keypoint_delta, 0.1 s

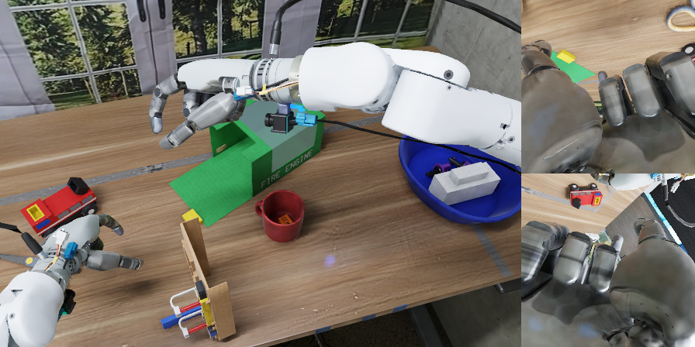R -134 460 421, -57 74 -36, 42 -11 -90, 22, tips -55 -145 232, -52 -176 233, -23 -143 136, -2 -144 133, 17 -151 126. L -247 740 393, 33 94 11, -61 12 78, 73, tips -86 122 221, -89 208 221, -45 148 126, -24 150 123, -4 157 116. Camera 852, 0 79 61, 100 0 0

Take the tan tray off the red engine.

R500500500498500504502499496t500499500i500501500 L508521462520493513514491498t500500500i500500500r500500500
